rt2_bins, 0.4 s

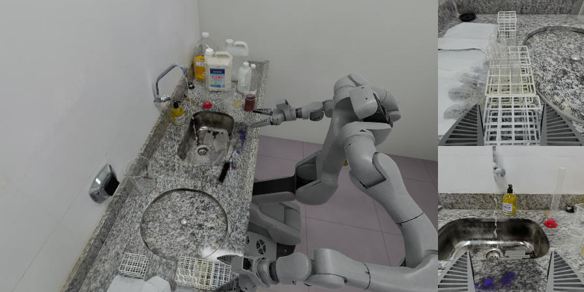R 366 -271 272, 93 -4 -35, -3 -100 2, 119. L 400 539 226, 71 4 -71, 5 -100 0, 96. Camera 360 724 1153, 13 -64 -75, -98 -20 0

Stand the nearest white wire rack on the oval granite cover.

0 128 128 128 128 128 128 2 124 126 137 128 128 128 59
